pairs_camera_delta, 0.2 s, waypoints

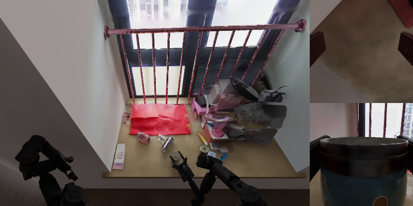R 169 437 1231, -47 -74 49, 88 -36 31, 79. L -500 435 878, 6 75 66, 74 41 -53, 86. Camera 1305, -3 -70 -71

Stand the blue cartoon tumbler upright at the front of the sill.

R: position x=+0 y=+2 z=+2 rotation rx=-0.1 ry=-0.1 rz=+0.0 grip=-12 | L: position x=+0 y=+0 z=+0
